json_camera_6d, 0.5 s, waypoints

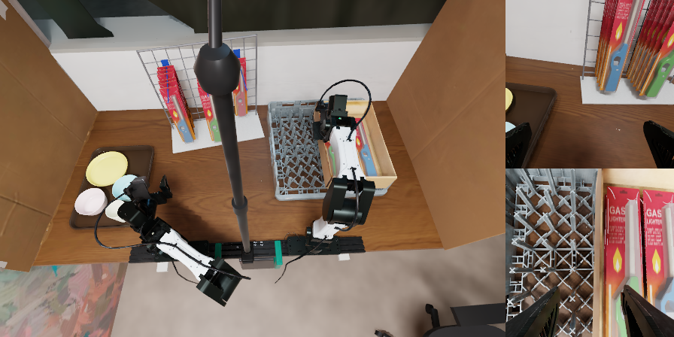R 274 -148 940, 6 -11 99, 99 -8 -7, 49. L -365 43 872, -10 -79 60, 99 -16 -6, 91. Camera 976, -1 -49 -87
{"right": {"position": [0.274, -0.148, 0.940], "rotation": [-0.085, -0.991, -0.100, 0.994, -0.078, -0.073], "gripper": 0.049}, "left": {"position": [-0.365, 0.043, 0.872], "rotation": [-0.143, -0.589, -0.795, 0.985, -0.163, -0.057], "gripper": 0.091}}

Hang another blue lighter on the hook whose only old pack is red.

{"right": {"position": [0.396, -0.137, 0.967], "rotation": [-0.054, -0.931, 0.361, 0.996, -0.075, -0.043], "gripper": 0.050}, "left": {"position": [-0.365, 0.043, 0.872], "rotation": [-0.143, -0.590, -0.795, 0.985, -0.161, -0.058], "gripper": 0.091}}
